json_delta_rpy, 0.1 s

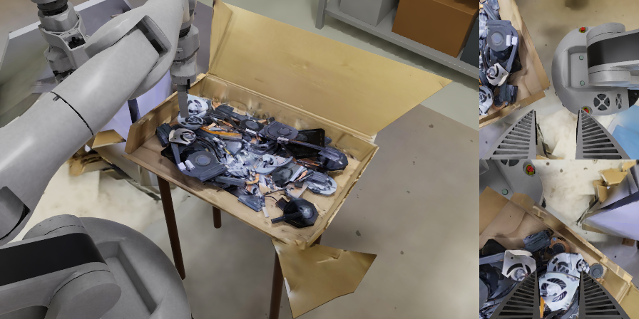R 510 148 122, 3 7 -100, 51 86 7, 63. L 300 184 202, 0 -21 -98, -100 1 0, 63. Camera 89 -711 1124, 34 50 -79, 83 -56 0

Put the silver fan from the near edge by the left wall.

{"right": {"position": {"x": 0.4, "y": 5.0, "z": -11.2}, "rotation": {"roll": 0.2, "pitch": 0.1, "yaw": -0.5}, "grip": 0.19}, "left": {"grip": 0.54}}
